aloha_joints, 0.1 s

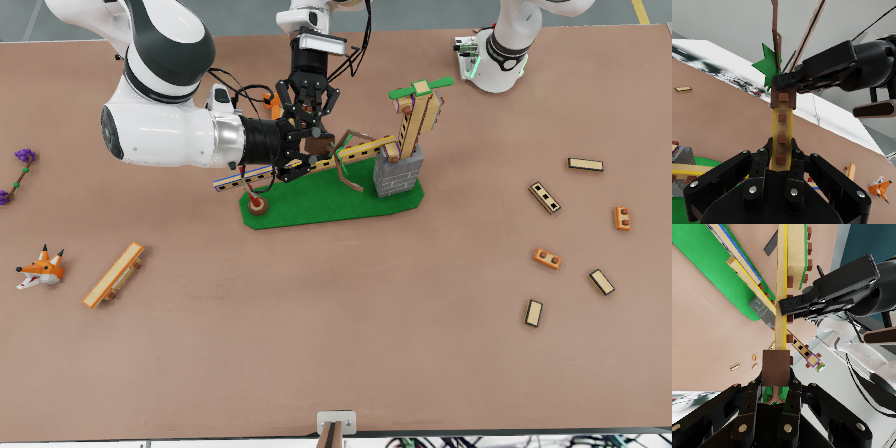R joints 17 14 17 -97 57 116 127, 475 5 399, -26 78 -56, -78 17 60, 36. L joints -36 12 -37 -115 86 117 -143, 399 -35 340, 90 -8 -43, 11 -91 40, 31. Camera 867 30 1046, -34 -1 -94, 2 100 -2
[-0.635, 0.208, -0.651, -2.010, 1.499, 2.050, -2.501, 0.35, 0.303, 0.250, 0.298, -1.699, 1.000, 2.026, 2.216, 0.40]

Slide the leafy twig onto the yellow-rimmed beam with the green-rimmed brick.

[-0.623, 0.177, -0.642, -2.020, 1.502, 2.038, -2.498, 0.00, 0.309, 0.292, 0.298, -1.656, 0.944, 1.955, 2.227, 0.00]
